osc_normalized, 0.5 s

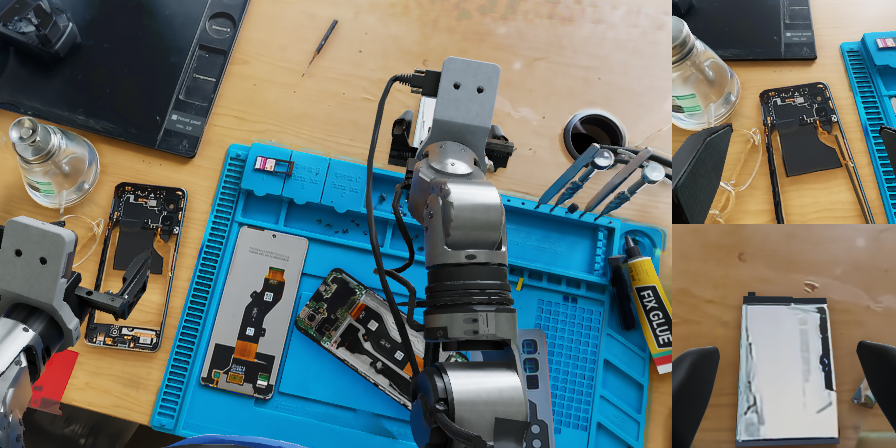R 414 -56 36, 71 1 -70, 1 -100 0, 75. L 216 237 83, 83 -9 -56, -10 -99 1, 82. Camera 89 -4 721, 28 6 -96, 20 -98 0

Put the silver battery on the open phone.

[0.011, 0.003, -0.118, 0.004, 0.001, 0.000, -0.78, 0.000, 0.000, 0.000, 0.000, 0.000, 0.000, -1.00]
